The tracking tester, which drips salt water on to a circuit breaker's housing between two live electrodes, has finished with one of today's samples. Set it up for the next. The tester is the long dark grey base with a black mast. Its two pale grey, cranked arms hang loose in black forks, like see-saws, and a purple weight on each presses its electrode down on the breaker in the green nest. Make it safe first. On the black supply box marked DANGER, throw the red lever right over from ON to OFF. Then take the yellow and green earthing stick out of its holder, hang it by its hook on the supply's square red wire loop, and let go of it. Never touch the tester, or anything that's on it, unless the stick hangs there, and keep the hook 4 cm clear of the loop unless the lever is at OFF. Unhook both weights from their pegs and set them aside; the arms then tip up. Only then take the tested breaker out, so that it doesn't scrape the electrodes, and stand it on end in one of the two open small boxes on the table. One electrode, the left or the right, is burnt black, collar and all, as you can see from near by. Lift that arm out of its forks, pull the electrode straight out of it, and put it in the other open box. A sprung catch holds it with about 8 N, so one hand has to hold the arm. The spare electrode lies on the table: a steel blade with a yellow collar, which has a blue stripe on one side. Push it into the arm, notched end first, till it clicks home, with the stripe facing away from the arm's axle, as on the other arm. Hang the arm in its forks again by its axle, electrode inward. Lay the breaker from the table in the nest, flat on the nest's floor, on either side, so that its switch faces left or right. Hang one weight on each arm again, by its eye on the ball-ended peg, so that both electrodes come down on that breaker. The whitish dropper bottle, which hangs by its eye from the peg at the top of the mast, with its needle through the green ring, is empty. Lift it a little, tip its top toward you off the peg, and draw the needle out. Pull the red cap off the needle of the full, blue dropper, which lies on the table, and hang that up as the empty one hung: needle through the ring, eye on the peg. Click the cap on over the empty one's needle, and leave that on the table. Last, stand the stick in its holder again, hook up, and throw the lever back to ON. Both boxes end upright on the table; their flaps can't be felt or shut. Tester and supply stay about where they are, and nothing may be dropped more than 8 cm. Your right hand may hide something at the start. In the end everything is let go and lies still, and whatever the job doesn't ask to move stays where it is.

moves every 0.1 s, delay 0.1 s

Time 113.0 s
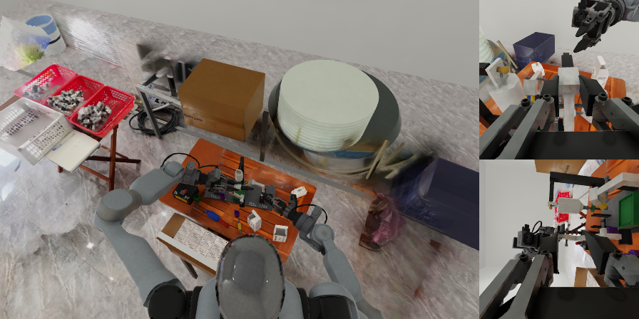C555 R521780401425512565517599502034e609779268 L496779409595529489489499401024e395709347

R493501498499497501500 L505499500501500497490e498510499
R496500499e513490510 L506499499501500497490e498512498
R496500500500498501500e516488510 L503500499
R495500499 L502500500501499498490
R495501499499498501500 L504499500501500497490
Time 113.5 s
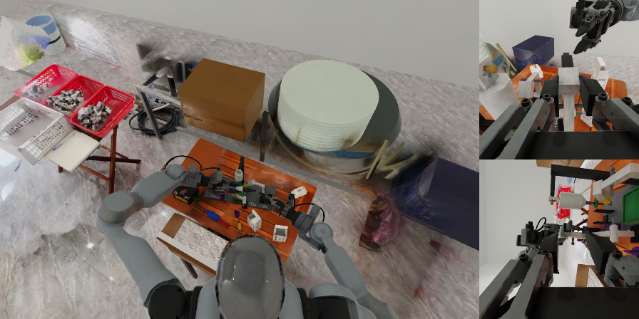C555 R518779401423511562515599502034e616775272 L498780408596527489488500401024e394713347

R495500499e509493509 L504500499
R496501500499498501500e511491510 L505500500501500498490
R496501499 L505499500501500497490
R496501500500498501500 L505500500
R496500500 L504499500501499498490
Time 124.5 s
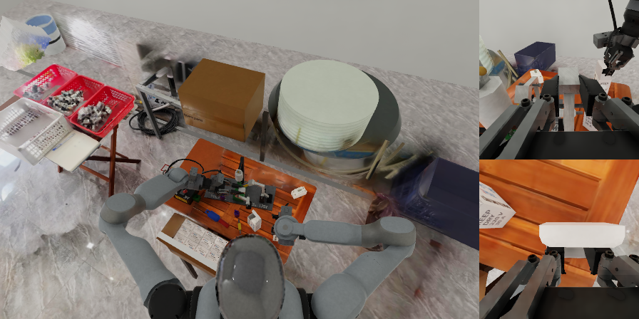C555 R543818372504596528599499487023e625725332 L501782407597522489488503401024e395716347

R485459508502499501512
R470480496502498500512
R468494487500497500509e476490529
R468497491501497500500e473487529
R468501494502496499500
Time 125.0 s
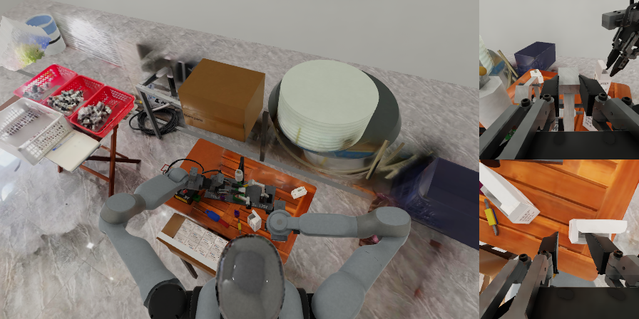C555 R534806372503595530599500489035e620719340 L501782407597522489488503401024e395716347

R464504493502496499500
R478503495e475488521
R477504499501497500500e473483521
R472503505503496499500
R465505504504495499500
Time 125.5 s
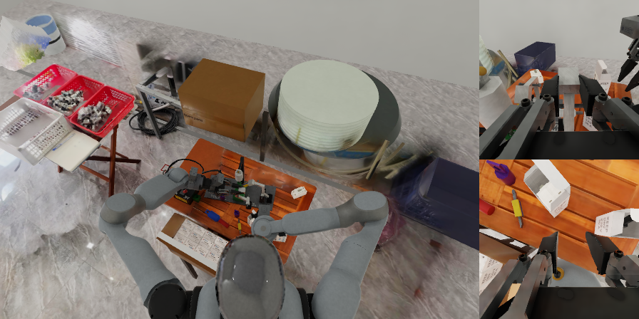C555 R519807370502594533600500495035e605715352 L501782407597522489488503401024e395716347

R478504502503497500500
R480508505503497500500e475488513
R475512510505495500500e468486515
R473513513506494500500
R483510509503497500500
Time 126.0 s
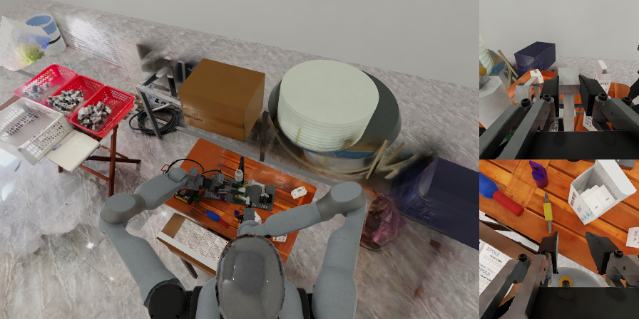C555 R506811373499592540600500502035e591713360 L501782407597522489488503401024e395716347

R489512507503497500500e482497506
R491514508504497500500e483496506
R494514507504497499500
R494511506503498500500
R495510503502498500500
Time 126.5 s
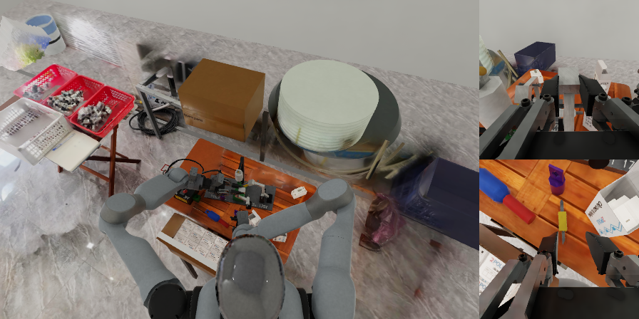C555 R498817377496589546600500509035e582714363 L501782407597522489488503401024e395716347

R496508503
R496507502501499500500
R496506503502499500500
R497507502502498500500
R497507502
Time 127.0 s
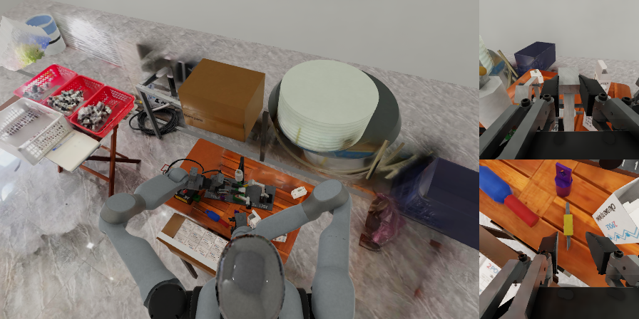C555 R496821379494587549599500512035e579716363 L501782407597522489488503401024e395716347

R498504501
hold
hold
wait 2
R500508502
R500515504
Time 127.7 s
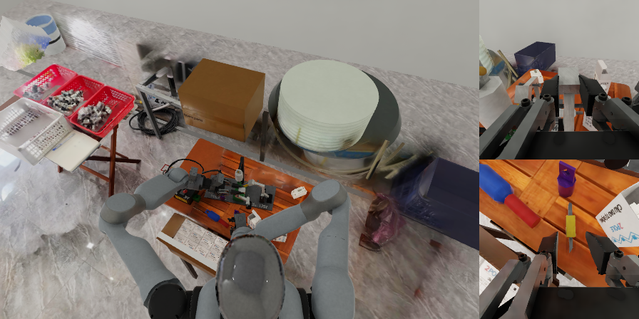C555 R495822380494587550599500513035e578717363 L501782407597522489488503401024e395716347

R501516504
R501513504
R500508503e504513497
R501507503e505513497
R500506503
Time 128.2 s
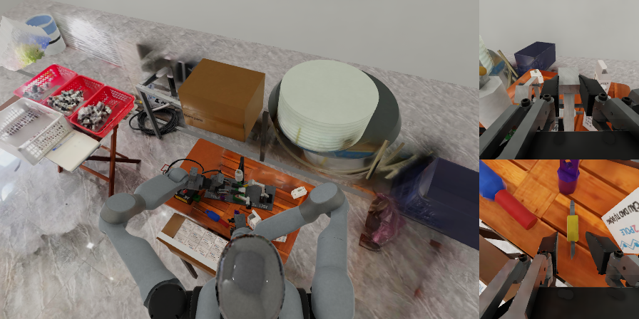C555 R495828381494587549599500513035e578721363 L501782407597522489488503401024e395716347

R500506505
R500506505
R500505502
R500504501e504510497
R499503501e505511497
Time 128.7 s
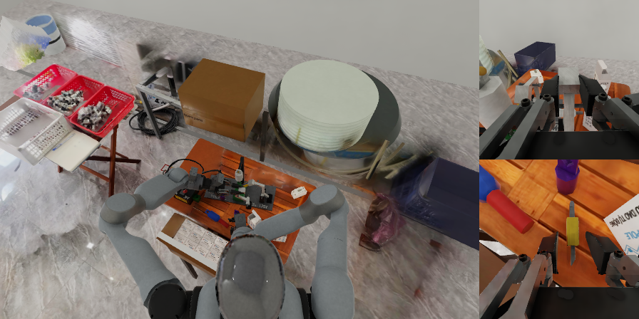C555 R495831383494587550599500513035e578724362 L501782407597522489488503401024e395716347

R501502501
hold
R501499501501500500464
R500499501501500500464
R501500500500500500476
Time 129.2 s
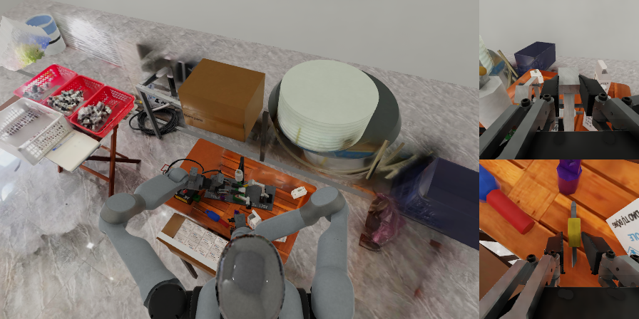C555 R495831384493586550599500513019e579726362 L501782407597522489488503401024e395715347

R501501499500500500487
R501500499500500500487
R501500499500500500487
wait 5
L498498494498500504490
L496497489496500509490
L496494487496500510490
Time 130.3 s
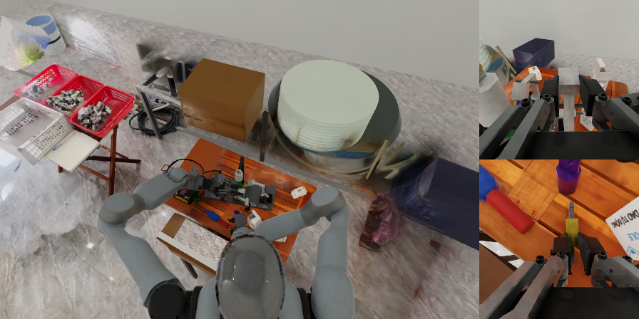C555 R495831383493586550599500513014e580726362 L500782406596527489489500401024e394713346

L496492487496500510490
L494492487496499510490
L494492490497499509490
Re503506498 L493492492496499510490
Re504506498 L491491494496499511490
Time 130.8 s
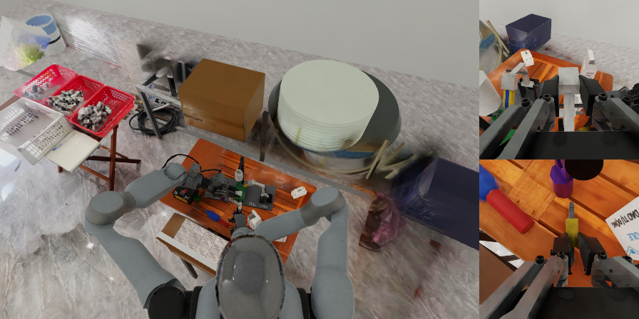C555 R495831384493586550599500513014e580726362 L497779401590543488491490401024e390702342

L490490497497499510490
R497495499 L493493499498499507490
R495489498500500502490 L495496499499499505490
R493485499501500503490 L495497500499500504490
R493484500502500503490 L495497501499499504490
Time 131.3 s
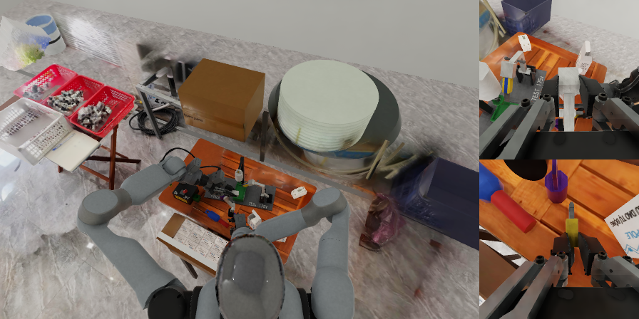C555 R495829383493586550599501513014e581727361 L493775400583554487495484401024e390695339

R493484500502499503490 L494497502498499505490
R493484500502499503490 L496496502498499505490
R493483500502500503490 L496496502499500505490
R495489500 L497498501
R496489503502500504490 L496499505499499504490e501499501
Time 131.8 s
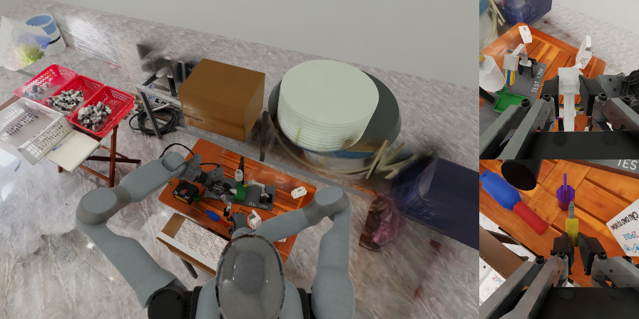C555 R492823382489585552599505514014e582725361 L491774401579560487498482402024e391691339

R496487506504500507490 L494499508498498506490
R494484506505500508490 L494496511498498507490
R494485505504500508490 L494496511498499507490
R496489503503500506490 L495498509499499505490
R500491505503500505490 L495501510499499505490
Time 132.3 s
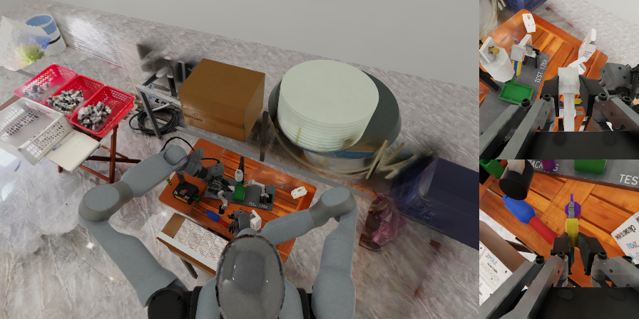C555 R490817384480579557598515514014e588724360 L488773405573567487502478402024e393688341

R500491506504500505490 L496503512499499506490
R503492508504500505490 L497502516499498506490
R502492507504500506490e516504492 L495502516499498506490
R503491508504501506490e517505491 L495502516499498506490
R501493505502500505490 L496502514499499505490
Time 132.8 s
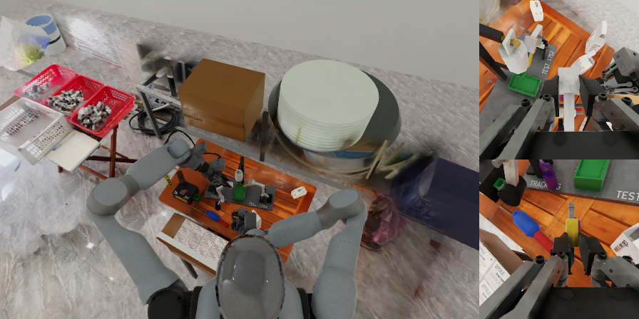C555 R491813388473573563596523515014e594724357 L486774411566574487507476403024e399686345

R501491508504500506490 L497501508
R503490511506500507490 L497501503
R506492509505501507490 L498502500
R506492509505501507490e520511486
R503494506504500505490e516512487
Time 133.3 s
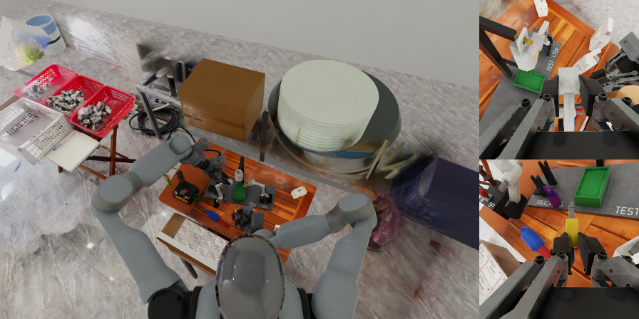C555 R493808393465564569593533517014e601726353 L486774414564576487509476403024e401686347

R503495506503500505490
R502490509505500507490
R506490511507501507490
R506492510506501507490e517516482
R504497506503500504490e514517484
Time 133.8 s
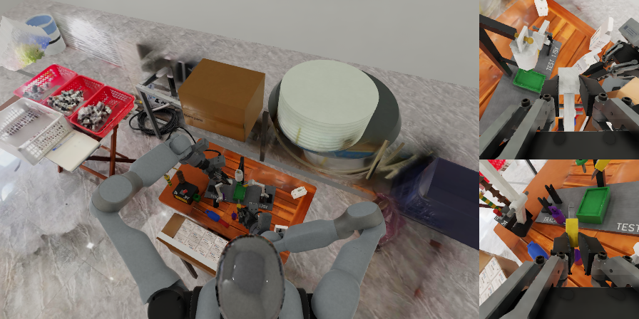C555 R495804397459553574589541520014e609730347 L486774414564576487509476403024e401686347

R505495508504501504490
R504489510507500506490
R506491512507501507490e514515481
R507493511506501506490e513519479
R506492510506501507490
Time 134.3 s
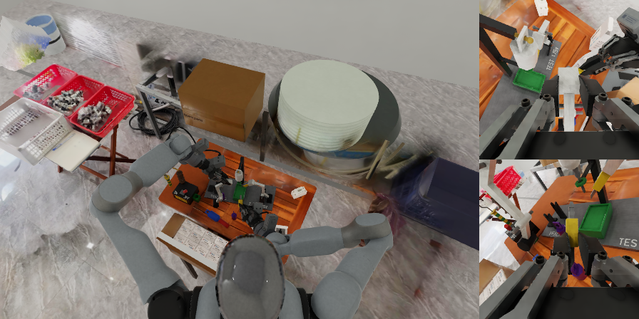C555 R497800400455542579585547524014e615736340 L486774414564576487509476403024e401686347

R506489512507501508490
R506490512507501507490
R506491511507501506490e508519479
R505491510507500506490e509523475
R507492511507501507490
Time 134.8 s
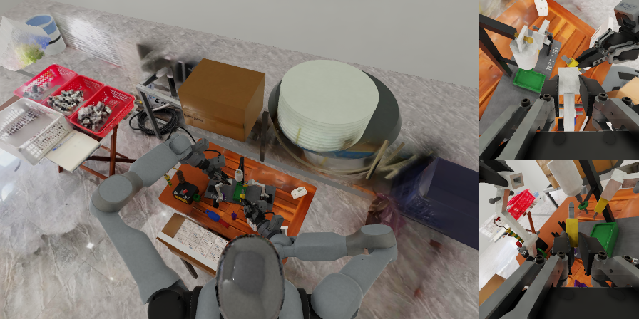C555 R499795405450525583578555530014e619743331 L486774414564576487509476403024e401686347

R507489513507501507490
R506490510507500506490e503517482
R505495507516497483490e502510489
R504501504524496461490
R502499503527495454490
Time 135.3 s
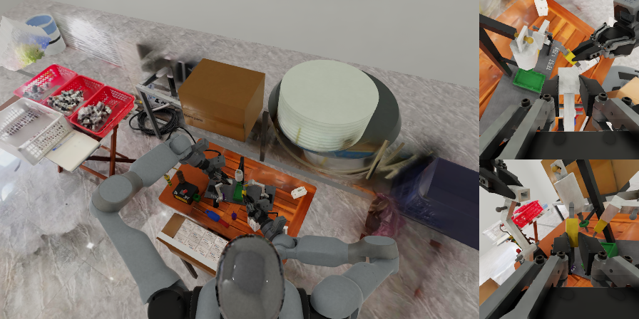C555 R501791409449513585582537544014e621749325 L486775414564576487509476403024e401686347

R499498501528493454490
R498498500528493454490e498490510
R499500501528493454490e497492509
R500500501527494454490
R500499502528494454490
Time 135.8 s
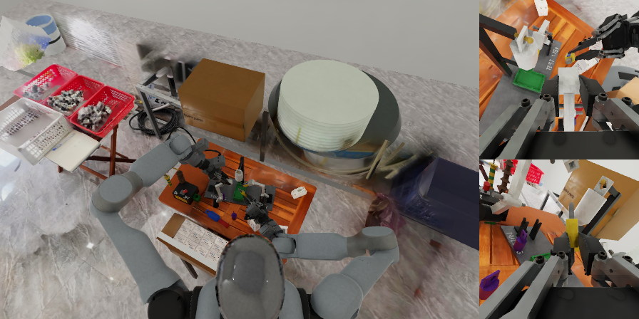C555 R501791409449512585565441547014e620742331 L486775414564576487509476403024e401686347

R499494503518496476490
R500493504508499498490
R502492506505500504490e500507496
R502494505504500503490
R503493506504500503490
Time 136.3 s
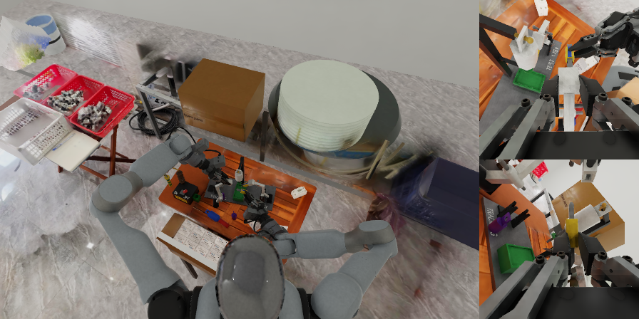C555 R501788410448505586545416532014e618739335 L486775414564576487509476403024e401686347

R502494506504500504490
R502496505503500502490
R499497504502500501490
R497495503
R496494502502500501490
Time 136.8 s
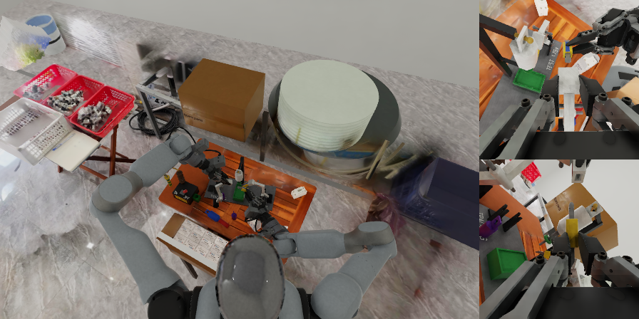C555 R502786412448499586548417528014e618741334 L486775414564576487509476403024e401686347

R496494502
R496495502501500501490
R496495503
R496495503501500501490
R497495503502500501490
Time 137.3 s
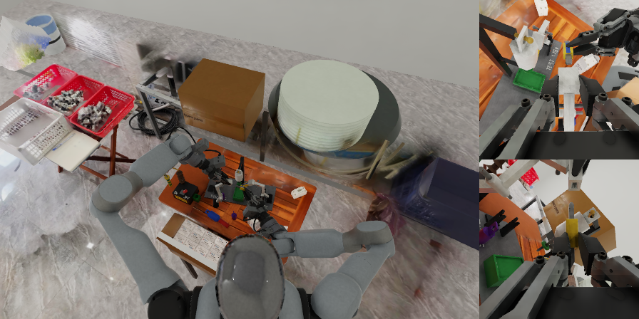C555 R500784412448497585549417527014e617741335 L486775414564576487509476403024e401686347

R497495503
R496495502501500501490
R496495502501500502490
R498496502
R499498502
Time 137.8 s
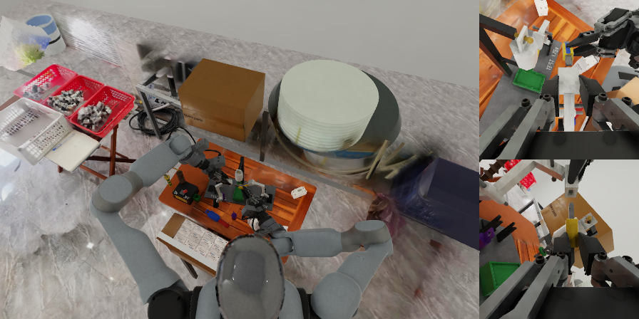C555 R499782413448494585551418525014e616742336 L486775414564576487509476403024e401686347

R500499502
R500499502
R499499502
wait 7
R498499500
R496498500500501499490
R495497500
R494496499
R495496500
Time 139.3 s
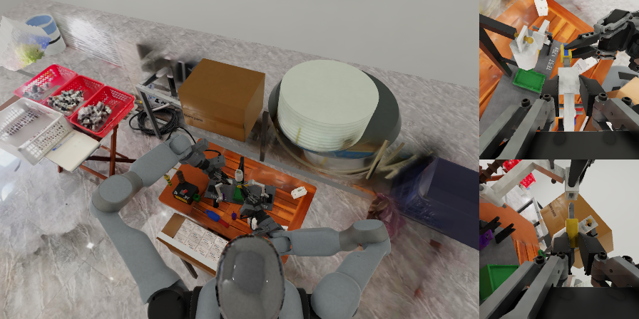C555 R497781414449494586550417525014e615742337 L486775414564576487509476403024e401686347

R496496500
R495496500
R495496500
R494495500
R493495500
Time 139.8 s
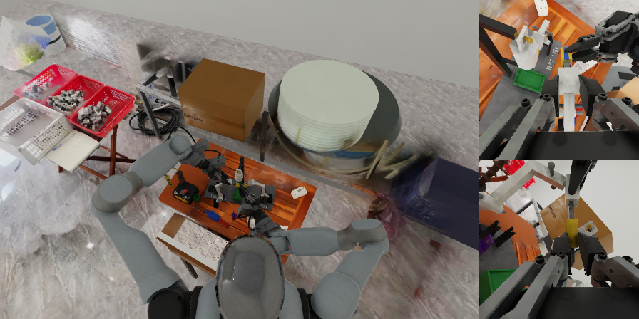C555 R495780414449494586551417524014e613743338 L486775414564576487509476403024e401686347

R493495499
R494495499
R493495500
R494495500
R494495500
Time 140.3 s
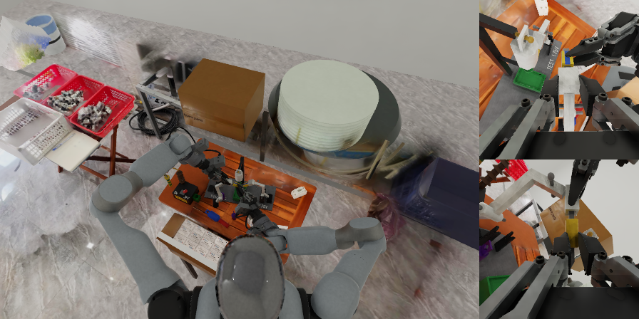C555 R492778414449494586551417524014e612743339 L485775414564576487509476403024e401686347

R492494500
R492494499
R493494499 L502499499
R497497499
R498498499
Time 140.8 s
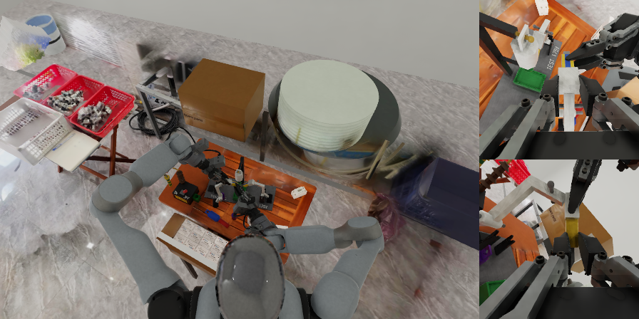C555 R490777414449494586551417524014e610743340 L485775414564576487509476403024e401686347

R498498499
R498498499
R498498499
R498498499
R498498499
R498498499500499500521
R498498499500499500521
R499498499500500500517
R501501500500500500505 L497501501
L497501501
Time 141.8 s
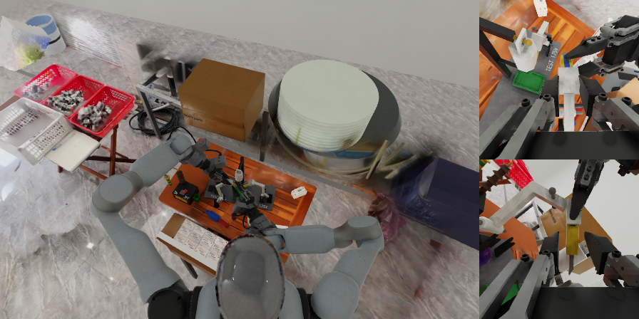C555 R489776414448494586550417525033e610743340 L486774414564576486508476403024e402686347

R502502501 L498501501
R503502501 L498501501
R503502501 L497501501
R502502501 L497501501
R504502495 L498501501
R508503490 L498501501
R508503488 L497501501
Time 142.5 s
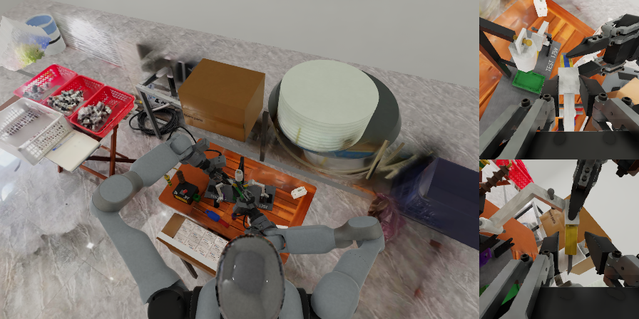C555 R490776413448494585551417524033e611743340 L486774414564576486508476403024e402686347

R508504488 L497501501
R509503487499500499500 L498501501
R510504487 L498501501
R511504494496500497521 L497501501
R514506500494499495521 L497501501
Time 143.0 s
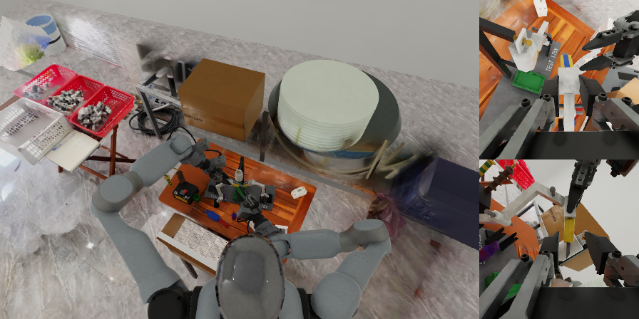C555 R494777407448496585549417526036e615741337 L486774414564576486508476403024e402686347

R516503504494499494515 L498501501
R515504503494499494500 L498501501
R510503501495499496500 L497501501
R511504502495499496500 L497501501
R513505503494499495500 L498501501
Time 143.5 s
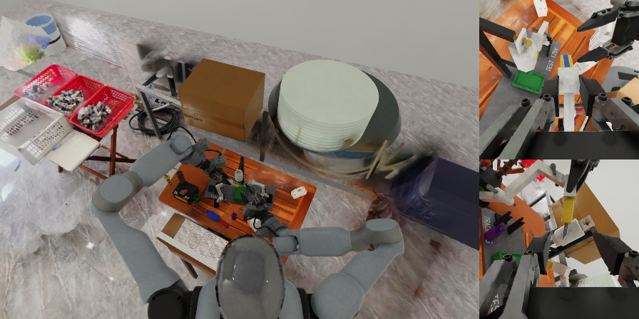C555 R500779409446509584541416536054e622733334 L486774414564576486508476403024e402686347

R516504505494499495500 L498501501
R515504504494499495500 L497501501
R512504503496499496500 L497501501
R511504503496499496500 L498501501
R513506503494499495500 L498501501
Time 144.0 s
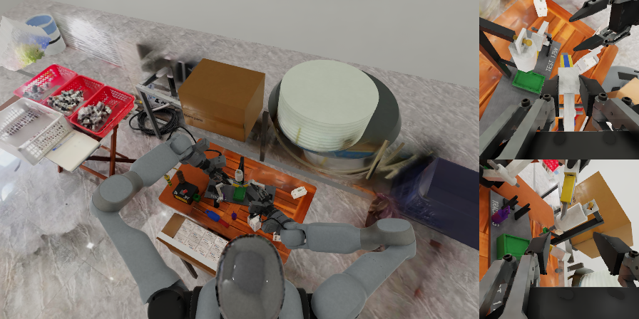C555 R506782411446522581533417544054e627725330 L486774414564576486508476403024e402686347

R515504505494499494500 L497501501
R515504504494498494500 L497501501
R513504504495499496500 L498501501
R513504504496499497500 L492499503502501502490
R513506503495499496500 L487498506503504503490
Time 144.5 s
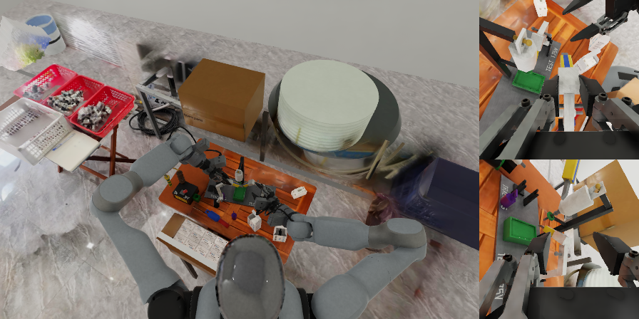C555 R512784412445534576524419554054e630719327 L486774414563576486508476403024e402685347

R516506505495500495500 L485495509504505503490
R515505505495499495500 L485496511505504503490
R516506505495499495500 L485496510504504502490
R512504505497500497500 L489497507503502502490
R511504504497500497500 L491503508503502502490
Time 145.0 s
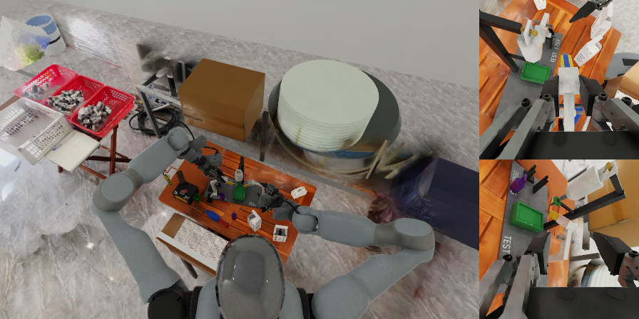C555 R517786414446545572517422561054e632714325 L480773416559579486501482402024e403684347

R513507503495499496500 L491508508504504503490
R515505505495499496500 L490512509504504503490
R515505506495499496500 L491512509503504503490
R515506505495499495500 L490512510503504503490
R513505505496500496500 L492509509503503502490
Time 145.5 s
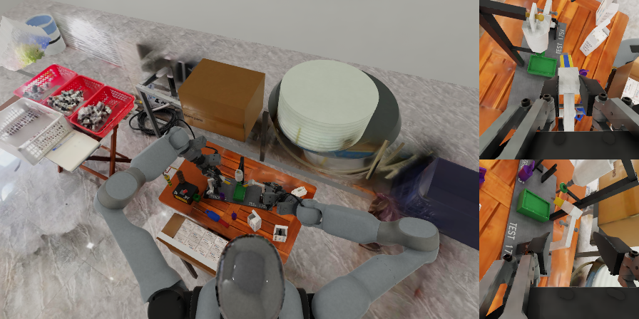C555 R523789415448555566509427568054e633710324 L477777420554583486493488401024e405685349

R512504505496500497500 L494508510503503502490
R514506504496499497500 L496510511503504503490
R515506505496499496500 L498511512503504503490
R516507505495499495500 L497511513504503503490
R514505505495499496500 L496511514504503503490
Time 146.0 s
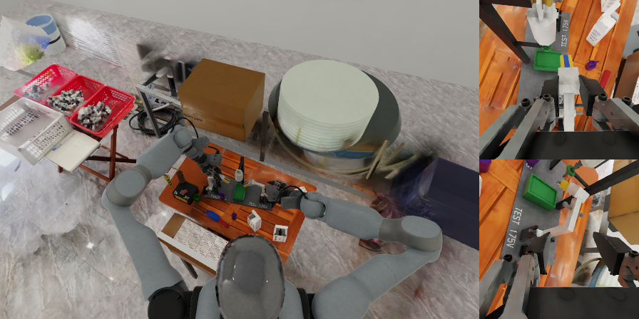C555 R528791417450563560502432573054e633707323 L476781424550586487486493401024e410687353

R513505505496499497500 L497510513503503503490
R514507505496499496500 L500509512503503503490
R515507505495499495500 L502508512503503503490
R515506506495499496500 L504508512503502502490
R515506506495499496500e499500502 L504508512502502502490
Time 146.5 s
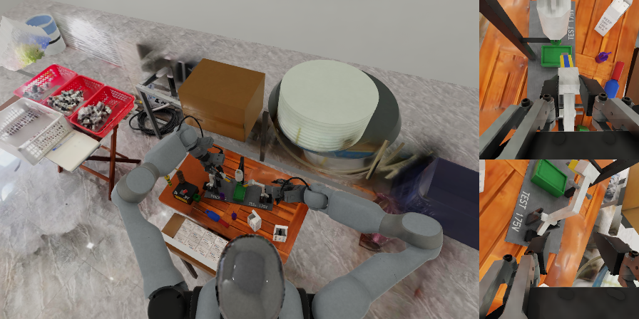C555 R534794418453571552495439579054e632705325 L477786429545588488480497402024e415689357

R516508505494499495500 L504508512502502502490
R510504505497499497500 L503505509
R511504505497499498500 L502505505
R513507504495499497500 L502507502
R516507506495499496500 L504508501
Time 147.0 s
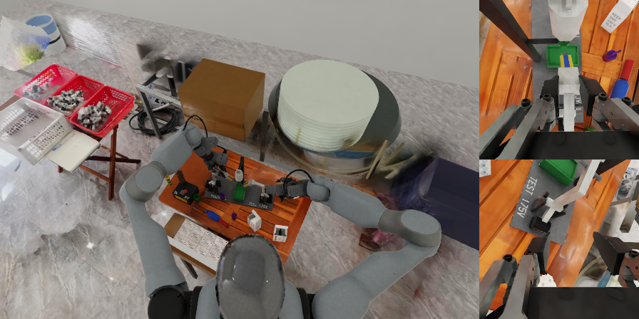C555 R540797420456578545489446583054e631704326 L480789432544589488477498403024e420692359

R515506506495499496500 L505508500
R516507506495499496500 L505508500
R513506505496499497500 L503507500
R513506505496499497500 L501504501
R514507504496499496500 L499501502
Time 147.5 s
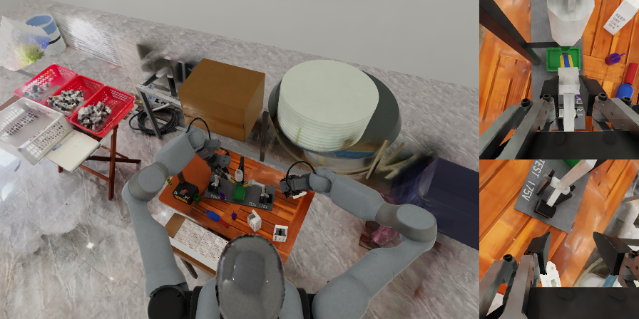C555 R546800422460584536483454587054e629702330 L483792431544589488477498403024e421693360

R515507505495499496500 L499500502
R515508505495499496500 L498500502
R516508507495499496500 L498500502
R514507505496499497500 L498500502
R514506506496499497500 L498500503
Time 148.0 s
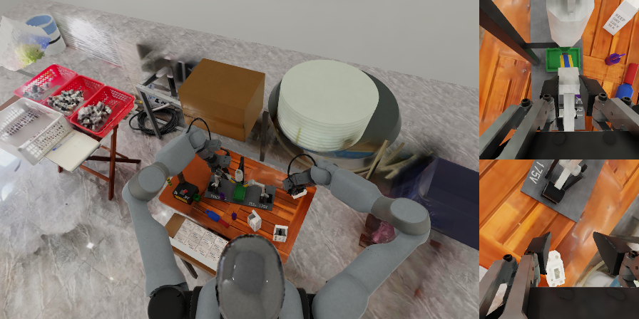C555 R551803423464589528477462590054e626701334 L483792431544589488477498403024e421693360

R515508504495499496500 L498500502
R515508506495499496500 L499500502
R515508505495499497500e493505508 L499500502
R516509505495499497500e493506508 L498500502
R515508505496499497500 L498500501
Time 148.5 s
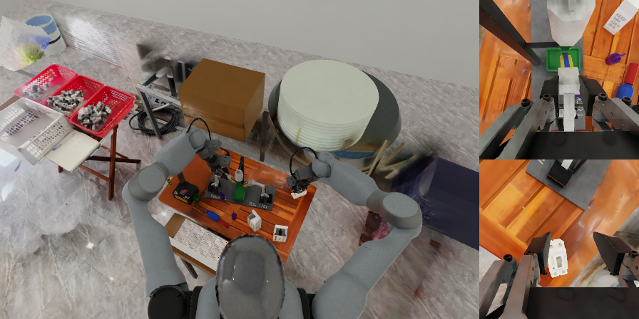C555 R558807426469593519472472592054e621701339 L483792431543589488477498403024e421693360

R514507506496499496500 L499500501
R515509505495499496500
R515510505495499496500
R515509505495499497500
R514508505496499497500
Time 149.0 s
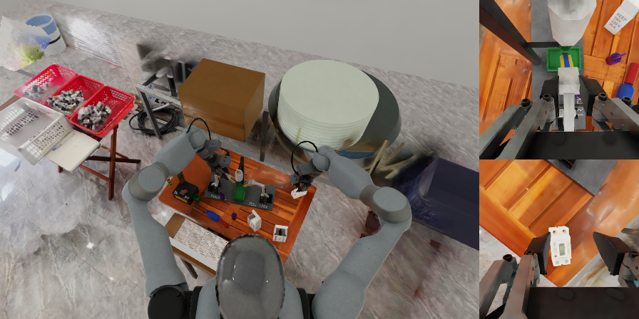C555 R564810428475596510467482593054e616703344 L483792431543589489478498403024e421693360

R514508505496500497500
R512507503496500498500
R511507503497500498500
R511506503497500498500
R509506502497499498500
